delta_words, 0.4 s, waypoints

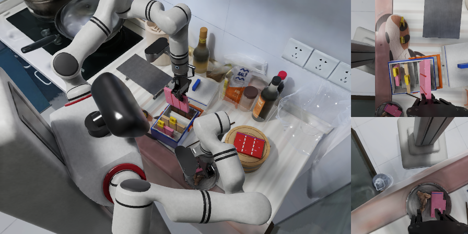R 98 889 335, 0 100 0, -43 0 90, 35. L 21 775 579, 6 99 -9, 61 3 79, 12. Camera 978, 0 84 54, 100 0 0

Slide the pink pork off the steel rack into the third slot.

R right 0 open 1 L right 11 down 37 near 17 tipaway 7 ccw 6 tipleft 7 close 12
